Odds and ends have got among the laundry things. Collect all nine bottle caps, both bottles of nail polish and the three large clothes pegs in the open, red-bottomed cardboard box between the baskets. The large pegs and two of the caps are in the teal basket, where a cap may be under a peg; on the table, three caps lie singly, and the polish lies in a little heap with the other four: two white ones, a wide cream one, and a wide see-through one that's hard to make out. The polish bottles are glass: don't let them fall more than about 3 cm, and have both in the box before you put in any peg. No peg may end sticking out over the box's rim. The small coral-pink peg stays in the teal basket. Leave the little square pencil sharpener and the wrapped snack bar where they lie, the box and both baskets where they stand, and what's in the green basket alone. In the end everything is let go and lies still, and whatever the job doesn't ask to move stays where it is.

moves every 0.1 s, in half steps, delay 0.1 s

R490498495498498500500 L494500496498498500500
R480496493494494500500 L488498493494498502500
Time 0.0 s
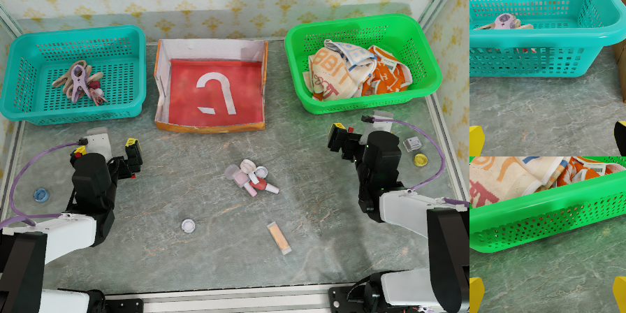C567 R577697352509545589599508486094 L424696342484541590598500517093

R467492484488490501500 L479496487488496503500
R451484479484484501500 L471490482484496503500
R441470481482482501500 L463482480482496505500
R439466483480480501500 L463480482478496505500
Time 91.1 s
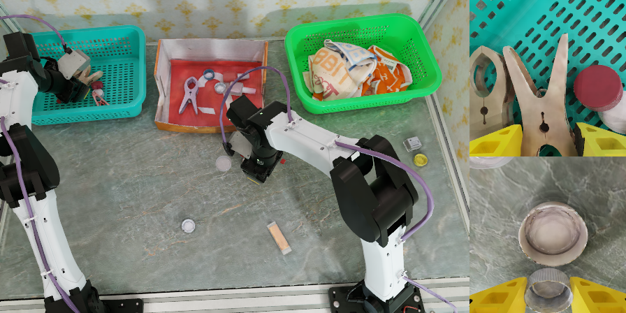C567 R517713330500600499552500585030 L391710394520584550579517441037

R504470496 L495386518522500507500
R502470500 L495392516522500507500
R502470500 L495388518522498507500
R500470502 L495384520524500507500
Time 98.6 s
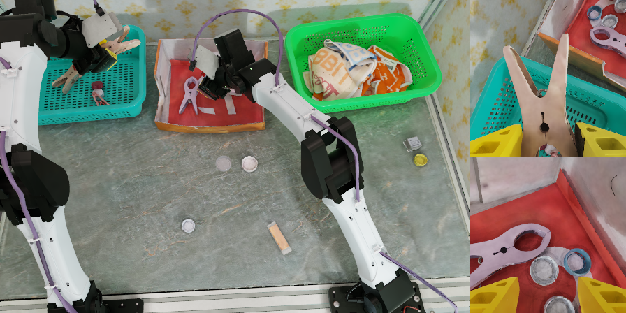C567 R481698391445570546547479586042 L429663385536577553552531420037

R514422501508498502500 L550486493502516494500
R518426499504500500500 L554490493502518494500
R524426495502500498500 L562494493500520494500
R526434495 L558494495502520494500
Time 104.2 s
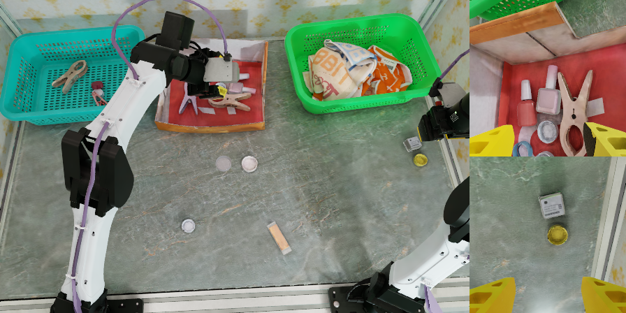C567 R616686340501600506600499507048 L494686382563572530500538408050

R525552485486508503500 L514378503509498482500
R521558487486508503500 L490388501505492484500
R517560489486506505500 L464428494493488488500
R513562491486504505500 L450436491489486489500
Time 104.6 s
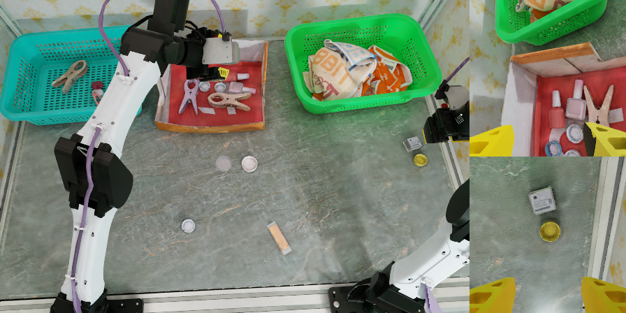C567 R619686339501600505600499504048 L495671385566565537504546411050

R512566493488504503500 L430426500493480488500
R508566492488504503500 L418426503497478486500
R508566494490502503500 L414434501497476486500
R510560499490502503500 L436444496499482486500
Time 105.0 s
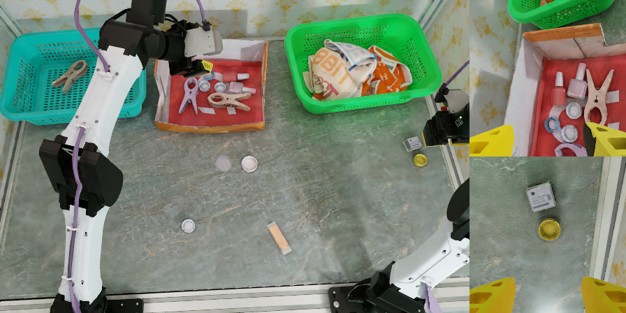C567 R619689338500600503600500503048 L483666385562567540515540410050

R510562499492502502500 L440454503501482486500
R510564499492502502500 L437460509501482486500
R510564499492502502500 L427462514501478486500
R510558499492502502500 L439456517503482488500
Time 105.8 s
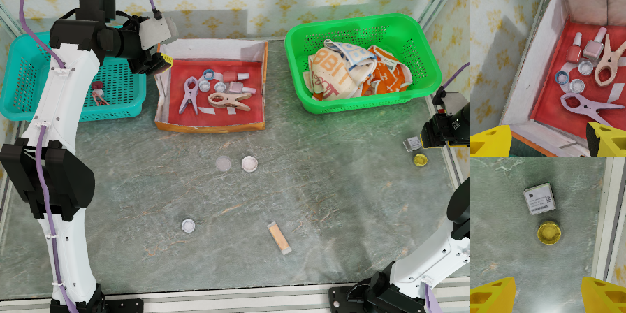C567 R619691338500600503600500503048 L459665388555568548537532413054

R508550496490502503500 L431468510503478490500
R508550496492502504500 L429474508501478490500
R508548496492502502500 L421474514501474490500
R508548496492502502500 L433470514505478490500
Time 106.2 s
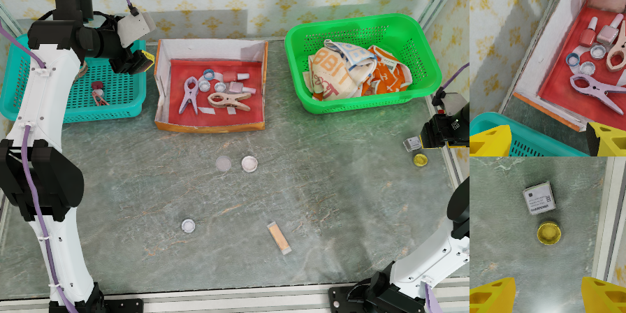C567 R619692338500600503600500503048 L447665389551569552548528417054

R508548496492502502500 L429474514505478490500
R508548496492502502500 L429480514505476490500
R508548496492502502500 L421480518505474490500
R506542496492502504500 L433476516506478492500
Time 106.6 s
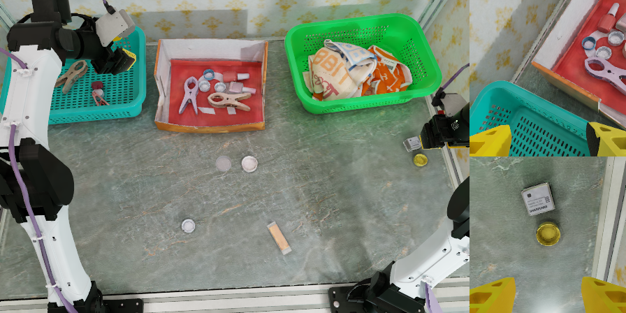C567 R620693338500600503600500503048 L437666390547569555557524421054

R504526498 L429474520508478494505
R502510500 L427482522508476494505
L416488525508474492500
L427492524508478494500
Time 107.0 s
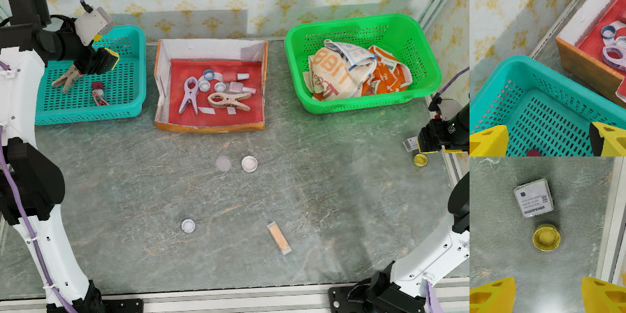C567 R620698338499600499600501502048 L426667391542569559566521428058

L423502524506476494500
L422512526504476494500
L416522527504474492500
L428526526502478494500
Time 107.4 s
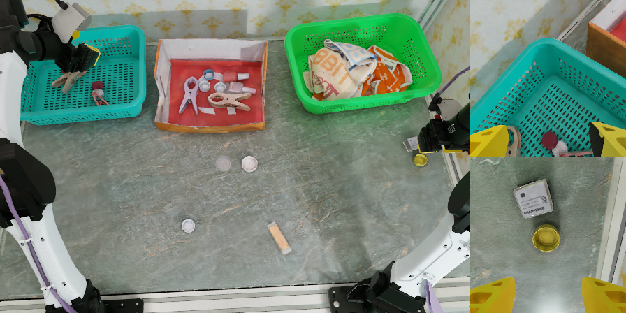C567 R620698338499600499600501502048 L412665392536567565575521437058

L422538528502478494500
L420550530500478494500
L416552531502478492500
L424546530502480494500
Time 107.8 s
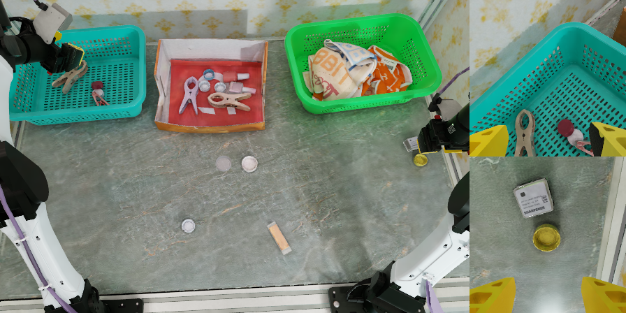C567 R620698338499600499600501502048 L403667393531566568581520444058

L432540528504482494500
L446534527506486496500
L452528529508488496500
L457530526506488498500
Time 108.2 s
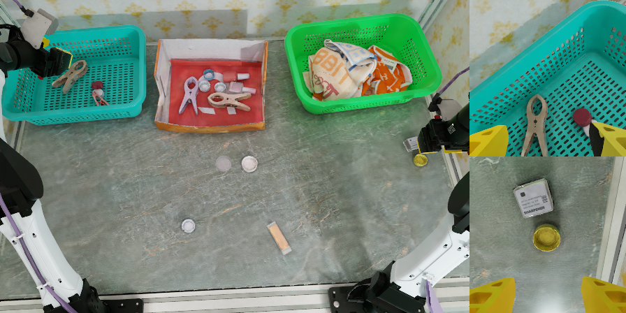C567 R620698338499600499600501502048 L392673395526566570586517452058

L461534524504490496500
L465534522504490498500
L467532520504492498500
L469528520504492498500
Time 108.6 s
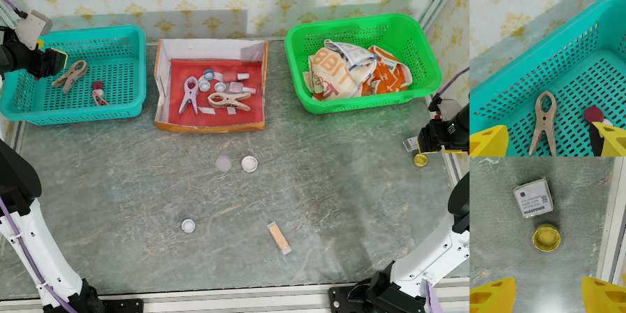C567 R620698338499600499600501502048 L388675396524565572588517455058

L469532518502492496500
L469534518502492496500
L473530519502492498500
L479522519504494498500
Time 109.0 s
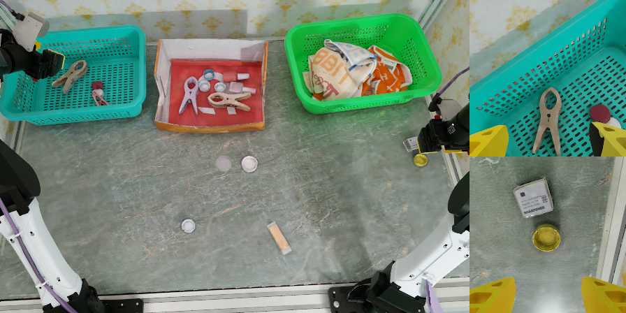C567 R620698338499600499600501502048 L386677396523565572589517457058

L483516519504496498500
L485516517
L485516517
L485514517
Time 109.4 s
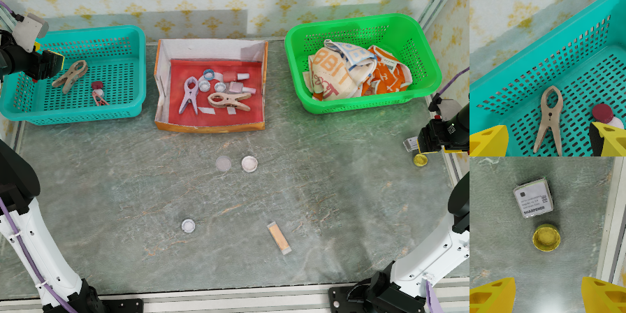C567 R620698338499600499600501502048 L385678396522565572589516458058

L487512517
L485512517
L485512517
L485512517
L485512517
L485512517504496500500
L487508515
L493500512
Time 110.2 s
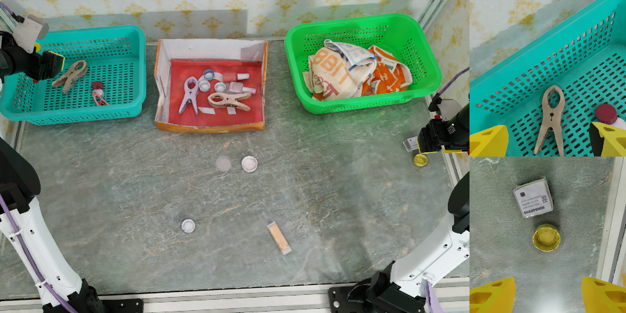C567 R620698338499600499600501502048 L384680397522566572590516458058

L495492510506498500500
L495490510506498500500
L496492508
L496494506
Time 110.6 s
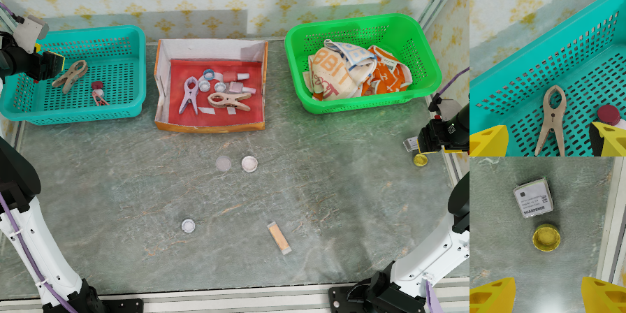C567 R620698338499600499600501502048 L384680397522565573590516459058

L498494506
L498494506
L498494506
L496494506
L498494506
L498494506
L498496506
L498494506
R500520500 L495520512502498502500
R498540500 L495544520498496500500
R498552502 L493574526494492500500
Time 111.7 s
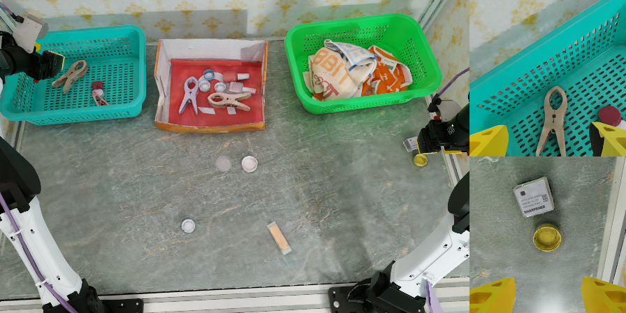C567 R620698337499600499600501502048 L383680398522565573590516459058

R502554508 L494598530490490499500
R503538516506498496500 L495576524492492500500
R505532518506498496500 L497556526496492502500
R505532518506498496500 L500540528500494502500
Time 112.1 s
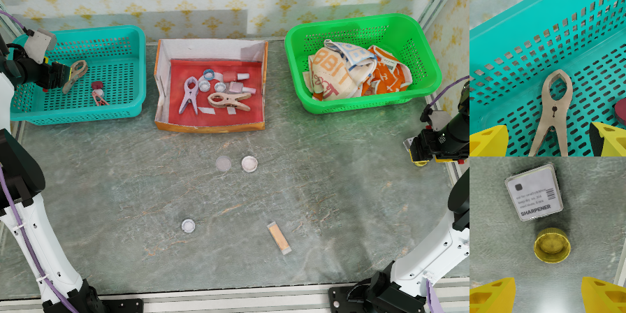C567 R619707335498600497600502502048 L381696399519570569592511463058

R503534514506498496500 L502534530502494502500
R501534512 L507542526500496502500
R501528512 L509542521
R503524516 L511534515498498502500
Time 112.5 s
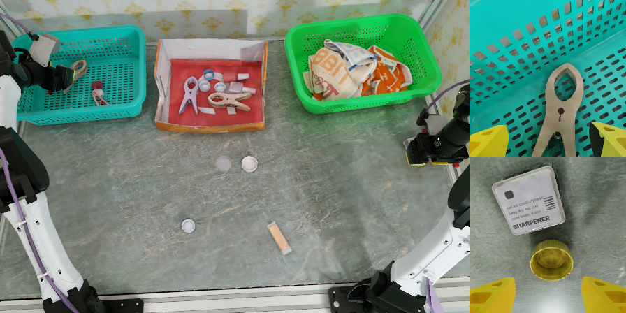C567 R619712336498600497600502502048 L380702401517571568593511465058

R501524514 L511524513
R501524512 L511522511500500500500
R501516510 L511518511
R501514510 L514526507498502500500
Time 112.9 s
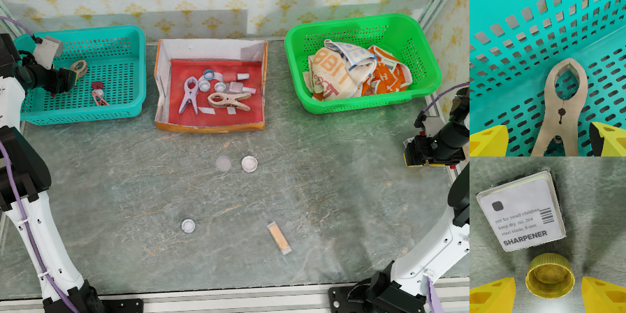C567 R620715336498600498600502502048 L380705402516572568594511466058

R501516512 L514526507
R499516510 L514522507498502500500
R500514508 L514522507
R500514508 L514526507498502500500
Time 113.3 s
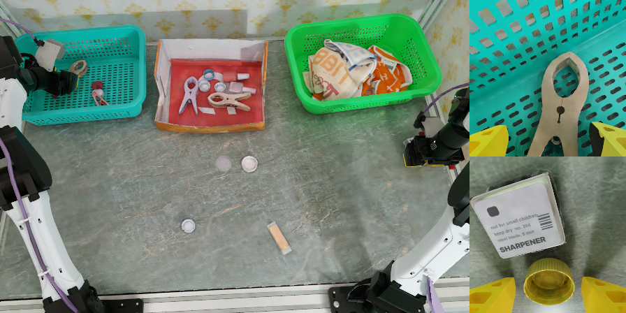C567 R620716336499600499600501502048 L380708402517572567594510466058

R500514506 L514522507
R498514506 L514520507
R498514506 L514514507
R498514506 L512510509
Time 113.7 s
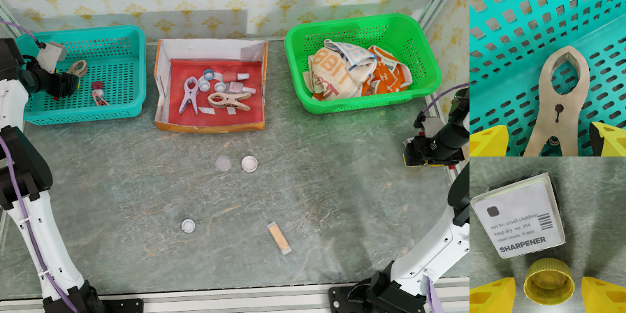C567 R620716336499600499600501502048 L380710402517573566594509466058

R498514506 L514510507
R498514506 L514510507
R498514506 L514510507
R498514506 L514510507
R498514506 L514510507
R498514506 L514510507
R498514506 L512510507
R498514506 L508510504
R498514506 L502506502
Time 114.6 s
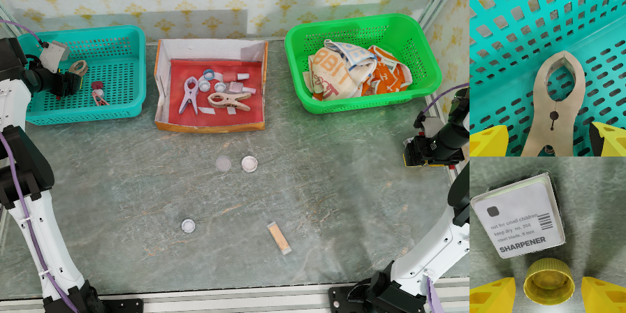C567 R620716336499600499600501502048 L381710402517573566593510465058

R498514506
R498514506 L496496502
R498514506 L496496502
R498514506 L496496502
R498514506 L496496502
R498514506 L496496502
R498514506 L496496502
R498514506 L498496502
R498514506 L496496502
R498514506 L496496502
R498514506 L496496502
R498514506 L498496502
R498514506 L498496502
R498514506 L500496504
R498514506 L504496508498498500500
R498514506 L504498506
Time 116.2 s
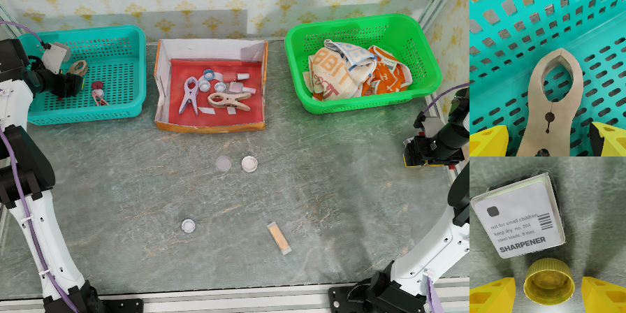C567 R620716336499600499600501502048 L382712403517573566593509465058

R498514506 L506500502
R498514506 L508508492494500498500
R498514506 L507508490494500498500
R498514506 L505510490494500498500
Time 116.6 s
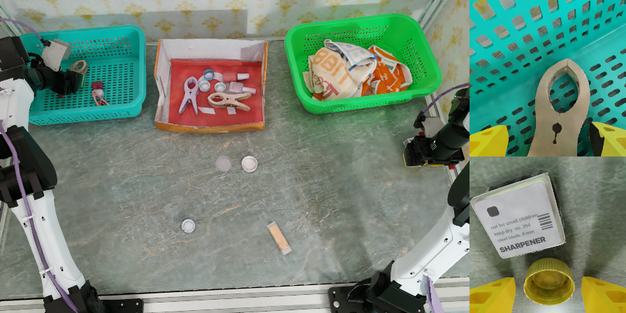C567 R620716336499600499600501502048 L381711404516572567593511466058

R498514506 L507510490494500498500
R498514506 L507510490494500498500
R498514506 L507512490494500498500
R498514506 L505510490494500498500
R498514506 L507510490494500498500
R498514506 L507510490494500498500
R498514506 L507512490494500498500
R498514506 L507512490494500498500
R498514506 L507512490494500498500
R498514506 L505510490494500498500
R498514506 L505510490494500498500
R498514506 L507510490494500498500
R498514506 L507510490494500498500
R498514506 L507510490494500498500
R498514506 L507510490494500498500
R498514506 L507510490494500498500
R500514506 L507510490494500498500
R498514506 L505510490494500498500
R498514506 L502508492
R498514506 L502504494
R498514506 L500502496
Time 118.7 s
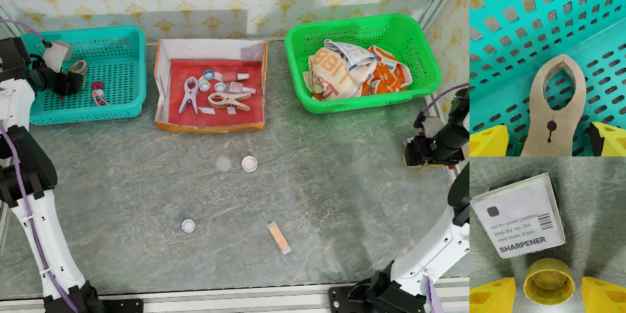C567 R620716336499600499600501502048 L382712404517573566593510466058

R498514506
R498514506
R498514506
R498514506
R497512510 L500500498498502500465
R499510516 L500500498498502500465
R499510516500498500476 L500498500500500500481
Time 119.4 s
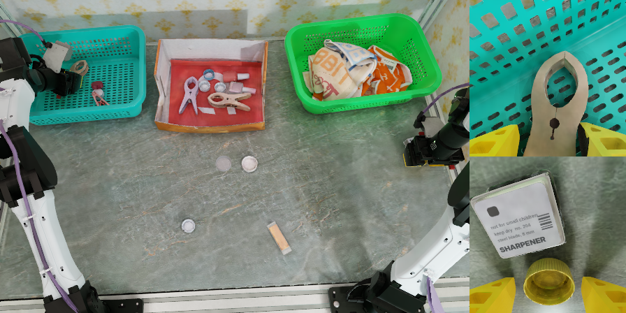C567 R620716336499600499600501502048 L382712403517574565593509466037

R499508516502498498476 L498500500500500500492
R497508516502498500486 L498500500500500500492
R497508514502498500494 L498500502500500500492
R497508512502498500494 L498498502
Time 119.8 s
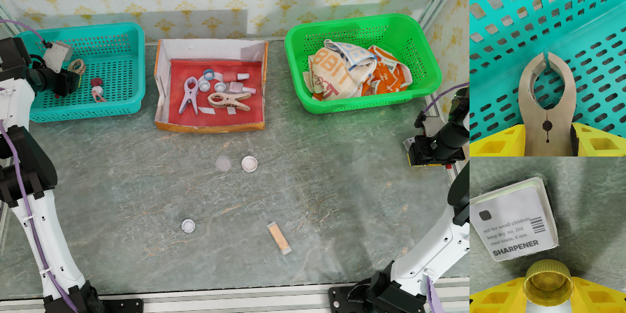C567 R620716337500600499600500502030 L382712403517574565593509465031

R497508514502498500494
R497508514502498500504
R497508514
R497508514
R497508514
R497508512
R499508510
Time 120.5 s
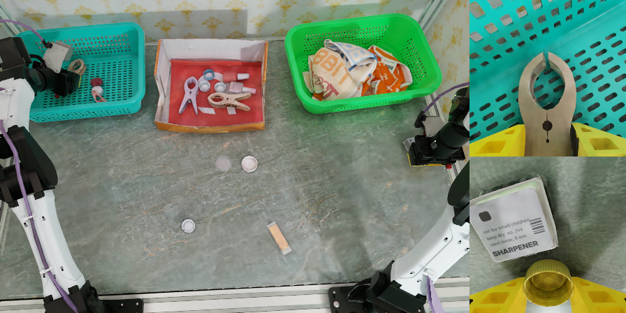C567 R621716337500600499600500502030 L382712403517574565593508465031

R499508510
R499494510 L498478504506500500505
R499478510 L498460506508500502500
R499458510 L494420498510496503500
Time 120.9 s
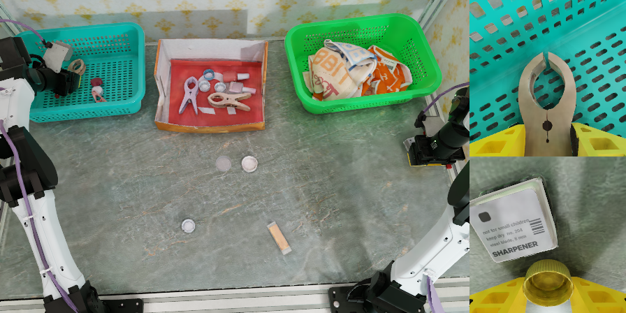C567 R621716337500600499600500502030 L382712403517574565593508465031

R498440508 L492382492510492501500
R496432504500502500500 L491356483508486500500
R492442498 L491360485510488501500
R492442496 L489348485510486503500
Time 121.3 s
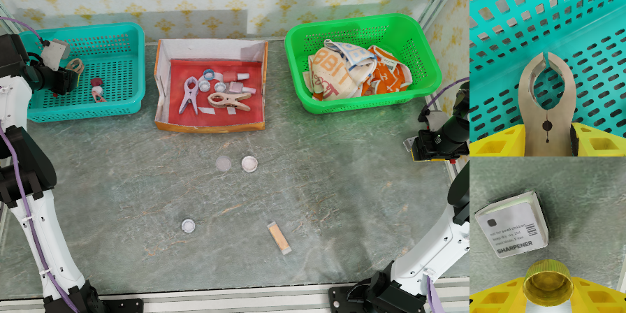C567 R622713339500600499600500501030 L382710402517575563594506468031

R492436496502502498500 L487348481508484500500
R494436500 L489372481508486500500
R494428502506502496500 L513372481508488500500
R494420502506504496500 L537372480506490500500
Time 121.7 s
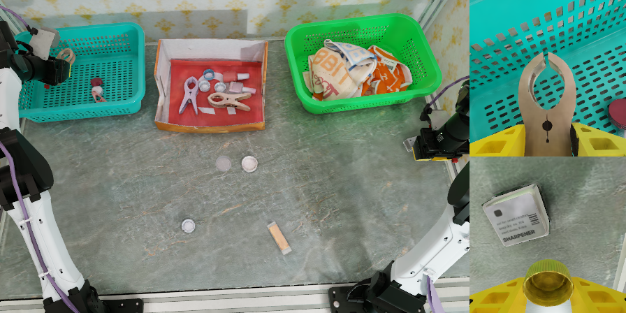C567 R621710338499600497600501499030 L382696400513575564596505474031

R496408504508504494500 L557372479506490498500
R492404504510502493500 L581386482504494498500
R488404501510502493500 L591402483502494496500
R486406499508502494500 L589412485502494496500
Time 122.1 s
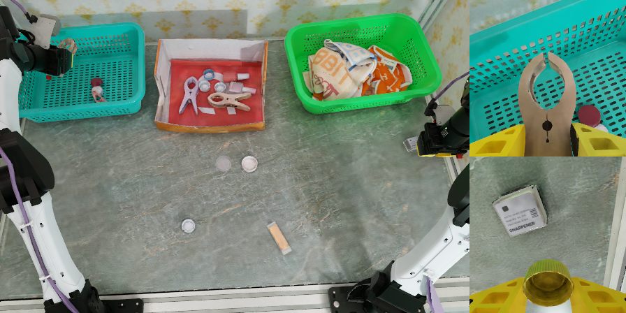C567 R621705339499600497600500497030 L390685399512576564597504477031

R488420501508500494500 L559428485502494498500
R480424501508498494500 L555432483504492498500
R472426500508496494500 L559430483504490498500
R466422506508496494500 L571422484506490498500
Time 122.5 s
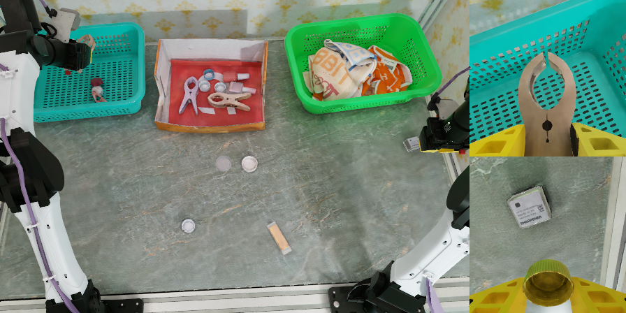C567 R620700339500600498600500496030 L402683398513578561598501478031

R476424507510496493500 L563416491510494499500
R474426507510496493500 L569418490510494499500
R472430502510496493500 L565424488510492499500
R466428506510496493500 L573426486508490498500
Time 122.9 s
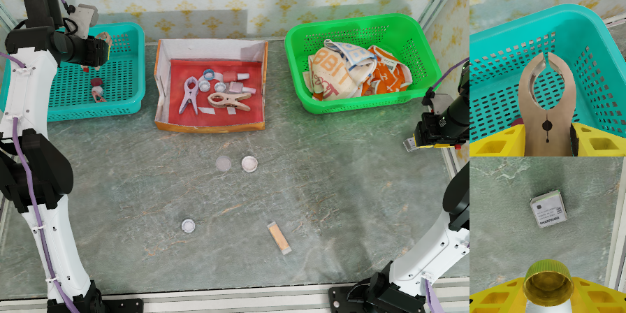C567 R616697341500600499600500498030 L415680398514578561598499479031

R474432505510496493500 L557428487510492499500
R474432507510496493500 L563428489512492497500
R472432504510496493500 L563428487512490497500
R466430506513494491500 L571426490512488497500
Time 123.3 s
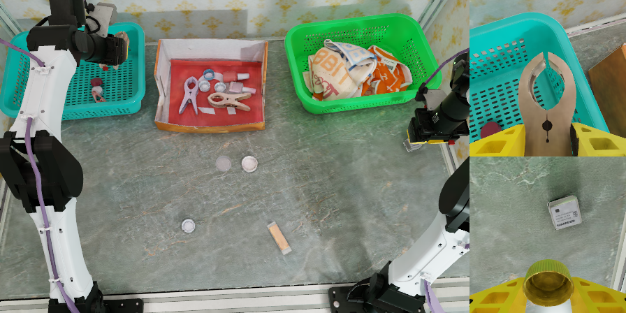C567 R611694342501600499600499500030 L426678398514579560598497481031

R472434504512496493500 L556424493514490497500
R472432504512496493500 L562424495516492497500
R472434504510496493500 L560422495516490497500
R466434506513494491500 L568420498518488495500
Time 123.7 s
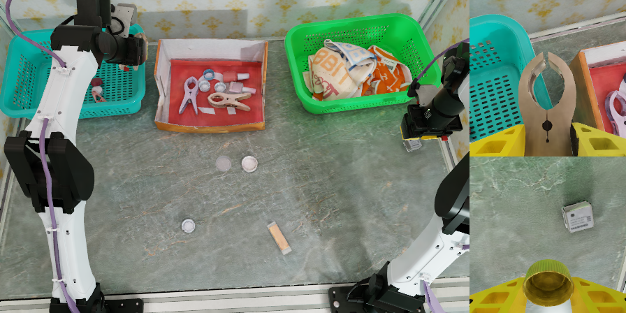C567 R607692344501600501600499503030 L438678397514580559598495483031

R472436504512496493500 L554420499518490497500
R472436502512496493500 L560418501520490495500
R474436503512496493500 L562418503522490493500
R468434506512496493500 L570426504520488493500
